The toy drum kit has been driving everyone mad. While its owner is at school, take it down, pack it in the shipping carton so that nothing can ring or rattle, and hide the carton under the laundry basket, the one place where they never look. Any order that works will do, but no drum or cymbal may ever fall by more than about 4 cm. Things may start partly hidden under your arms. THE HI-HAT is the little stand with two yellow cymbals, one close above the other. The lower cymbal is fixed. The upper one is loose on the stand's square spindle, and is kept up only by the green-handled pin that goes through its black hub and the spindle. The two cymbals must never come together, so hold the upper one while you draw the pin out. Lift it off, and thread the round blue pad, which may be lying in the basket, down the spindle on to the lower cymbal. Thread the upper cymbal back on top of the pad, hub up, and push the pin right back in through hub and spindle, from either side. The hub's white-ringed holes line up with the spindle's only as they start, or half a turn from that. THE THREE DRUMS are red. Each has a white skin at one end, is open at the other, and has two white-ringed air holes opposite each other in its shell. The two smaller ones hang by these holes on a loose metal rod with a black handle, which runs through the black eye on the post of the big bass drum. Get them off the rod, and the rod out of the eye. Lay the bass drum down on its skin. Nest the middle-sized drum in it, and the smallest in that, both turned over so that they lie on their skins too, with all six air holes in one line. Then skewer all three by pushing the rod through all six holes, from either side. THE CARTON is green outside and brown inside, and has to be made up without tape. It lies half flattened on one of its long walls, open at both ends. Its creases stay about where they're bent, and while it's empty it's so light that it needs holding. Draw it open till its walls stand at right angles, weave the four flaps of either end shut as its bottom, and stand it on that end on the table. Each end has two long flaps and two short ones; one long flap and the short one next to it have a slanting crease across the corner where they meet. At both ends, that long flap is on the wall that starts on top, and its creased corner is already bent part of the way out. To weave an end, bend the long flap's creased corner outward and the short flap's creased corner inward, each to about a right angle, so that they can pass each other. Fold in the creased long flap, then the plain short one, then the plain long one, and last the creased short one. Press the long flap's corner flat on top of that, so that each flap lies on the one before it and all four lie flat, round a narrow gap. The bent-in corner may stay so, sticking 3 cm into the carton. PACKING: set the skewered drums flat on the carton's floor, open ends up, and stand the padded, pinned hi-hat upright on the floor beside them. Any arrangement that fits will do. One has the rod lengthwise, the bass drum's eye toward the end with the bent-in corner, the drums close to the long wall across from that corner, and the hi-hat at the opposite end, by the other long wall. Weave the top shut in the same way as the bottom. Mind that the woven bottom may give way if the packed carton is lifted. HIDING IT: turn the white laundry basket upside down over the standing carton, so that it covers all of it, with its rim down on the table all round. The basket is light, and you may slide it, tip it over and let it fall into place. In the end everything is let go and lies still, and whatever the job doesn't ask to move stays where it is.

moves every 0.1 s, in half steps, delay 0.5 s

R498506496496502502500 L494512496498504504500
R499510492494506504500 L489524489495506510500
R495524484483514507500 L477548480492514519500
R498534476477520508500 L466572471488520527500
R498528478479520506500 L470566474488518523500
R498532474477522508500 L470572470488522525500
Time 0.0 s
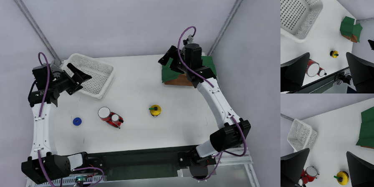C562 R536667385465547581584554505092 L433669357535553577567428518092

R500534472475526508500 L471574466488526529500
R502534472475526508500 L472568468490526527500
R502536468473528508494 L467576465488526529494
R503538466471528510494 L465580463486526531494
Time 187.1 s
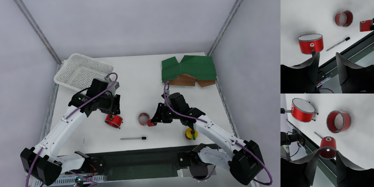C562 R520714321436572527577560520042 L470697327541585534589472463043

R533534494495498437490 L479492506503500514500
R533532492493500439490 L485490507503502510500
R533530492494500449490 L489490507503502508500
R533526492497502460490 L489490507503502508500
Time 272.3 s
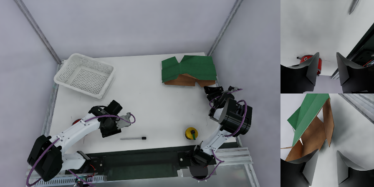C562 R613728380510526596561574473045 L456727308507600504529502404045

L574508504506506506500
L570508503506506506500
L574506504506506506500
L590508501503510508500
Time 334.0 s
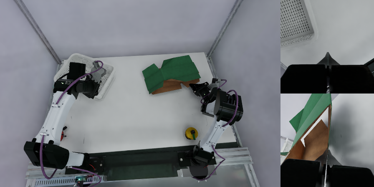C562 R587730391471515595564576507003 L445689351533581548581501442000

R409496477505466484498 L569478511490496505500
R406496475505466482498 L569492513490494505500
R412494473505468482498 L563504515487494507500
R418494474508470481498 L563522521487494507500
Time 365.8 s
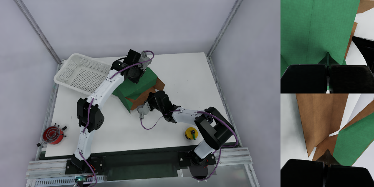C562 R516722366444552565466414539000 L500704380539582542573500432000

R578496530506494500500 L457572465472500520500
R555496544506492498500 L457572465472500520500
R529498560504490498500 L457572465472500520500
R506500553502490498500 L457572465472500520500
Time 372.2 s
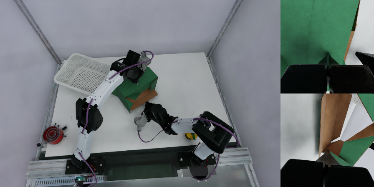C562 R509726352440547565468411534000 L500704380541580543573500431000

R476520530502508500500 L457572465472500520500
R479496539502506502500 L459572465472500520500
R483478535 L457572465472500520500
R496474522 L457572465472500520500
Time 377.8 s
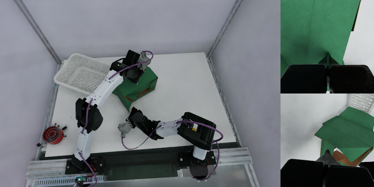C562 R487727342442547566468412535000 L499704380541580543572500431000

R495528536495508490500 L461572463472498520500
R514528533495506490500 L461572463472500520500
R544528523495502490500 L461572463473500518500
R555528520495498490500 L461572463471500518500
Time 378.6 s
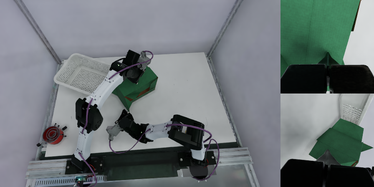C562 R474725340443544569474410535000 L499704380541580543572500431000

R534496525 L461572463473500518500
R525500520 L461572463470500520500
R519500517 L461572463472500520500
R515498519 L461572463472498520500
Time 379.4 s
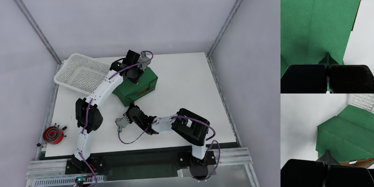C562 R485729351444549567469413538000 L499704380541580543572500431000

R497508512 L461572463472500520500
R497510510 L461572463472498520500
R500510504 L461572463472498520500
R502512500 L461572463470498520500
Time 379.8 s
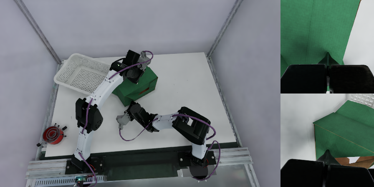C562 R486728355444548568470412537000 L499704380541580543572500431000

R502512498 L461572461471500518500
R504512496 L461572461471500518500
R504512496 L463572461471500518500
R504512496 L461572461470498520500
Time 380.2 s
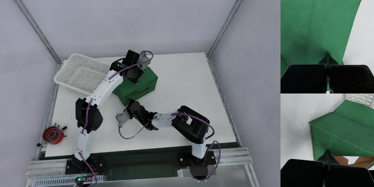C562 R485727358444547568471412537000 L499704381541580544573501431000

R504512496 L461572461470498520500
R504512496 L461572461470498520500
R504512496 L463572461471500518500
R504512496 L463572461471500518500
R504512496 L463572461471500518500
R504512496 L461572461470498520500
R504512496 L461572461470498520500
R504510496 L461572461470498520500
R502508496 L461572461471500518500
R502506496 L463572461471500518500
R500504496 L463572461471500518500
R500504496 L461572461470498520500
R500504496 L461572461470498520500
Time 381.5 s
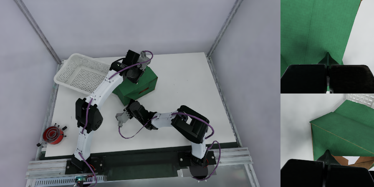C562 R485727358444548568470412537000 L499704381541580544573501431000

R500502496 L461572461470498520500
R500502496 L463572461470500520500
R500502496 L463572461471500518500
R500502496 L463572461471500518500
R500502496 L463572461471500518500
R500502496 L461572461470498520500
R512500477500502500500 L461572461470498520500
R523496458 L461572461470498520500
R541470435 L463572461471500518500
R554432418502504502500 L463572461471500518500
R549376432503506508500 L463572461471500518500
R548350454503508510500 L461572461470498520500
R539366491500508506500 L461572461470498520500
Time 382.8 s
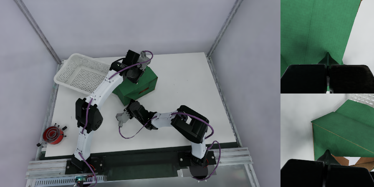C562 R486729358445549567469413538000 L499704381541580544573501431000

R529394518496508498500 L461572461470498520500
R503438540494506494500 L463572461471500518500
R490474551495504492500 L463572461471500518500
R490516529493500489500 L463572461471500518500
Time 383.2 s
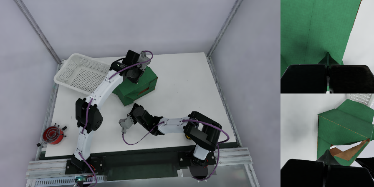C562 R491719348444548567468412536000 L499704381541580544573501431000

R489548507491498487500 L461572461470498520500
R493566487489496487500 L461572461470498520500
R494566479491496489500 L461572461470498520500
R494574475491496491500 L463572461471500518500
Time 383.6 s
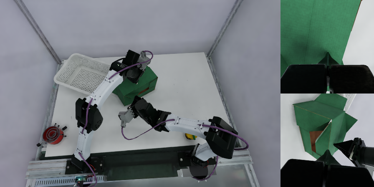C562 R493699351444544570474410536000 L499704381541580544573501431000

R496582474491496491500 L463572461471500518500
R490588471492496493500 L463572461471500518500
R484582475494496498500 L461572461470498520500
R477574482 L461572461470498520500
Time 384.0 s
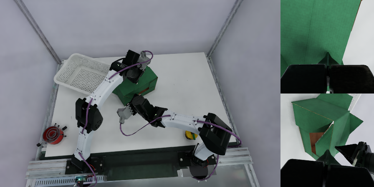C562 R492704355448550569469413539000 L499704381541580544573501431000

R473568490 L461572461470498520500
R470540504503502510500 L463572461471500518500
R469516514505502514500 L463572461471500518500
R466476523511504519500 L463572461471500518500
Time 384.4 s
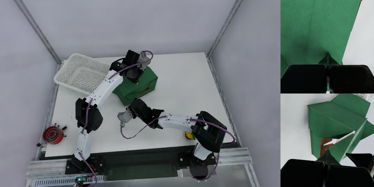C562 R492715352450557566462418542000 L499704381541580544573501431000

R463444533516504525500 L461572461470498520500
R461432535516504525500 L461572461470498520500
R467434532516504523500 L461572461470498520500
R480456523511504517500 L463572461471500518500
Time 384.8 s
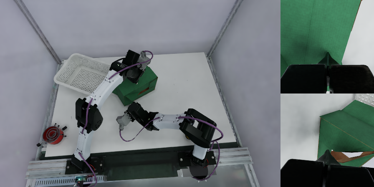C562 R488726352451559564460419543000 L499704381541580544573501431000

R485462519511504515500 L463572461471500518500
R487460519511504515500 L463572461471500518500
R487460519511504515500 L463572461471500518500
R487460519511504515500 L463572461471500518500
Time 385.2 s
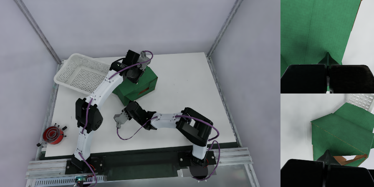C562 R484723355447553566465415540000 L499704381540580544573501431000

R487460517511504515500 L463572461471500518500
R487460517511504515500 L463572461471500518500
R487458517511504515500 L463572461471500518500
R487458517511504515500 L463572461471500518500
R487458517511504515500 L463572461471500518500
R487458517511504515500 L463572461471500518500
R487458517511504515500 L463572461471500518500
R487460517511504515500 L463572461471500518500
R489460517509504513500 L465572461471500518500
R491466515507502513500 L465572459471500518500
R491472511507502511500 L467572459471500518500
R493474510505502508500 L467572457471500518500
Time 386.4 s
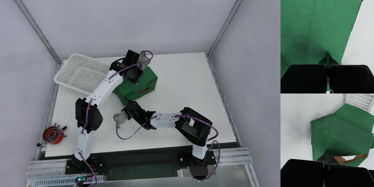C562 R483723355447553566466415540000 L499704381540580544573501431000

R493476510505502508500 L469572458471500518500
R493476508505502508500 L469572458471500518500
R493478508505502508500 L469572458471500518500
R493478508505502508500 L469572458471500518500
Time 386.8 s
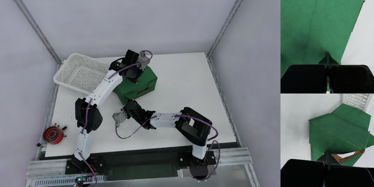C562 R483722356446550568468414539000 L498704381540580544573501432000

R493478508505502508500 L469572458471500518500
R493478508505502508500 L469572458471500518500
R495478508506502506500 L469572458471500518500
R495480508506502506500 L469572458471500518500
R496482506504500506500 L469572458471500518500
R496484504 L469572458471500518500
R496486504 L471572456471500518500
R496488504 L471572456471500518500
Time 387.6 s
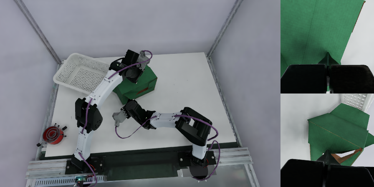C562 R483721356446549568469413538000 L498704381540580544573501432000

R496488502 L469572456471500518500
R507494483500500502500 L469572458471500518500
R519498463498500500500 L469572458471500518500
R535492440498498498500 L469572456471500518500
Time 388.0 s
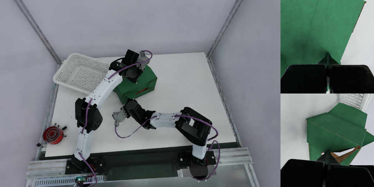C562 R482720357446548569470412537000 L498704381540580544573502432000

R556484422 L469572456471500518500
R563484409494498494500 L469572458471500518500
R564470421493502491500 L469572458471500518500
R567462437489506489500 L469572458471500518500
R558462478485512483500 L469572458471500518500
R545464509483514481500 L469572458471500518500
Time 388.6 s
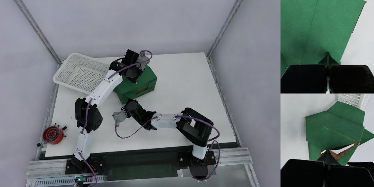C562 R484718355445545570472411536000 L498704381539580544573502432000

R517492535484512479500 L469572458471500518500
R504522548484508477500 L471572456471500518500
R506572527480504472500 L471572456471502518500
R506608500476498468500 L471572456471500518500
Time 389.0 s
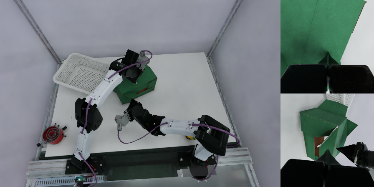C562 R489703347443539572479408532000 L498704381539580544573502432000

R506624474476494468500 L469572458471500518500
R507622464476492470500 L469572458471500518500
R505630460476492472500 L469572458471500518500
R507640458476492472500 L469572458471500518500
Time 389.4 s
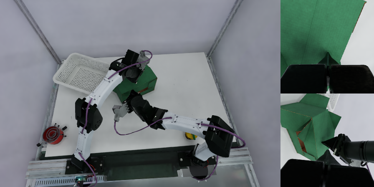C562 R488690355446535577484407532000 L498704381539580544573502432000

R506646454476492474500 L469572458471500518500
R502644454478492476500 L469572458471500518500
R497636460481494481500 L471572456471500518500
R494628467483494485500 L471572456471500518500
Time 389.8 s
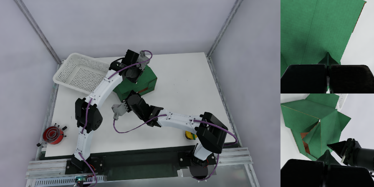C562 R488698357450542576479409536000 L498704381539580544573502432000

R493602481489496489500 L469572458471500518500
R495580492491498491500 L469572458471500518500
R494544502496498498500 L469572458471500518500
R491512511500500502500 L469572458471500518500
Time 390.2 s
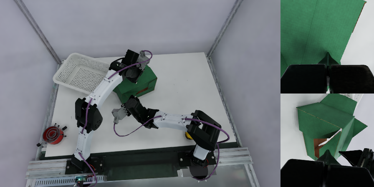C562 R486710355452548573473412540000 L498704381539580544573502432000

R489498511500500502500 L469572458471500518500
R489490513502500502500 L469572458471500518500
R495502508 L471572456471500518500
R502518500496498494500 L471572456471500518500
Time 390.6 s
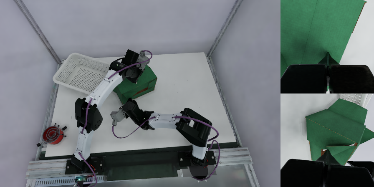C562 R483719356451549573472413540000 L498704381539580544573502432000

R506526496495498492500 L471572456471502518500
R506526496495498492500 L469572458471500518500
R506526496495498492500 L469572458471500518500
R506526496495498492500 L469572456471500518500
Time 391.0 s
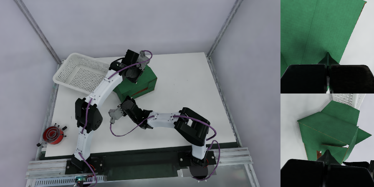C562 R480715358450544574477410538000 L498704381539580545573502432000

R506526496495498492500 L469572456471500518500
R506526496495498492500 L469572456471500518500
R506524496495498492500 L469572458471500518500
R506524496495498492500 L469572458471500518500
R506524496495498492500 L469572456471500518500
R506524496494498494500 L469572456471500518500
R506524496494498494500 L469572456469500518500
R511522487496498494500 L465572455471500518500
R516518477496498494500 L463572453471500518500
R527514456496500496500 L460572449469502518500
R539508435496502500500 L454572446469502518500
R558502424492510503500 L454572446469502518500
R566482423489520511500 L452570446469502518500
R575476434483530519500 L458562451473500516500
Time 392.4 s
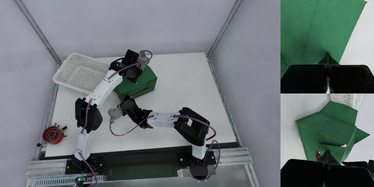C562 R480715359449543575478410537000 L497704381539580545573502432000

R591492441473540518500 L463554457475500516500
R604514446465544513500 L470538468481500513500
R611528444461548509500 L480522478487500509500
R615534439459548507514 L485504483491500507500
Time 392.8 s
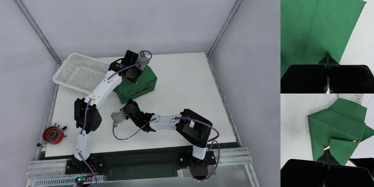C562 R484718353451546574477411539000 L497703381540579546573502432000

R617536437459548507506 L489488489494500506500
R619536435459548507507 L489478489494500506500
R619534435459548507500 L490468497
R623536435460548505508 L491464511504500496500
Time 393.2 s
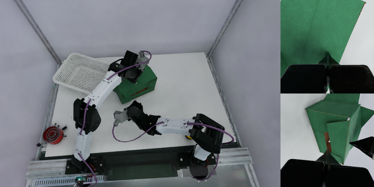C562 R492711348457546578495413549000 L497703381541579546573502432000

R623534435460548505507 L488462525511502491500
R625532437460548505511 L487466545519506483500
R625530439460548505506 L481466563526508478500
R621530435457548507510 L483466569528510474500
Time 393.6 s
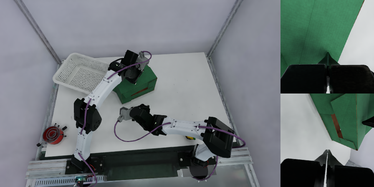C562 R504712343468555577514423562005 L496704380539582543573501432000

R618530431457546507506 L483462567530508476500
R616530429457546507510 L484470553523506482500
R614530428457544507506 L487476537519506487500
R614530426455544507510 L490490519512504495500
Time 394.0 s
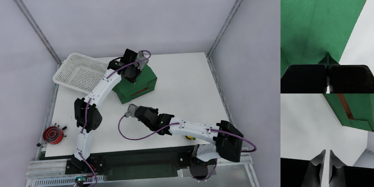C562 R516712337479565573534435568015 L495703381540581542573500431000

R614530424455544507507 L491502509506504498500
R612532420453542506510 L488516501502502502500
R611534418453542506506 L484530497498502504500
R609536414451540506506 L482538495496502506500
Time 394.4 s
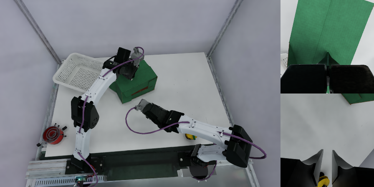C562 R529712333488574566554449567026 L493703389548574547571498430000

R607536412449540506500 L479548490493500508500
R603536410449538506500 L477550488491500509500
R597536409451538508500 L475552482489498511500
R589538407451538508500 L476552470487498513500
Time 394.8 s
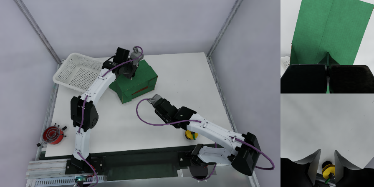C562 R542712329494582556573465559038 L494703390551571548570498429000

R583536406453538510500 L479552456487500513500
R575536407455538511500 L483554437485500513500
R569536409455536511500 L482554424483498515500
R553532414459528509500 L482550416481498515500
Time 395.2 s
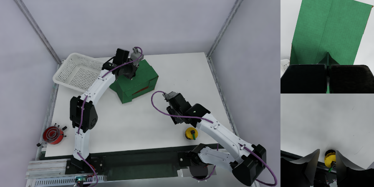C562 R556712325497590544587480545042 L495703391553569549569498428000

R538530419463518507500 L489552403477498514500
R520528427469506506500 L496552399475500514500
R507526434474500504500 L500552400473500512500
R501522440476496502500 L499552408473502510500
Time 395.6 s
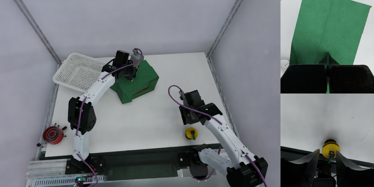C562 R569714320499594533597492523042 L495703389554566551569499428000

R498522444478494502500 L499554414473502510500
R500520444478494500500 L496554419473502510500
R500520446480496500500 L494554423471500510500
R500520446480496498500 L494556425471500510500
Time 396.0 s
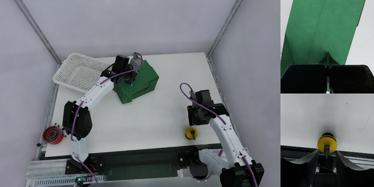C562 R575715316500597526599497510042 L494703382552567553570503429000

R500520446480496498500 L492556427471500510500
R500520446480496498500 L489558429471500512500
R500520446480496500500 L487558429471500512500
R500520446480496500500 L485560435471498514500
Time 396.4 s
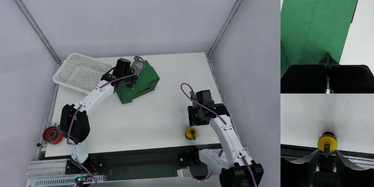C562 R575715316499597525599499510042 L496703377553566553569503428000

R500520446480496498500 L483560438473498514500
R500520446480496498500 L480560444473498514500
R500522446480496498500 L480560448473498514500
R500522446480496498500 L478560450473498514500
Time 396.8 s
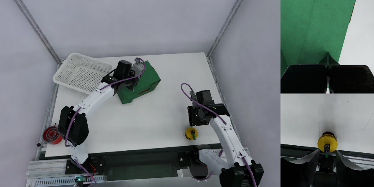C562 R575715316499597525599499510042 L497702373554566552569502427000

R500520446480496498500 L478560452473498514500
R500520446480496498500 L478560452473498514500
R500520446480496498500 L478560452473498514500
R500520448480496498500 L478560452473498514500
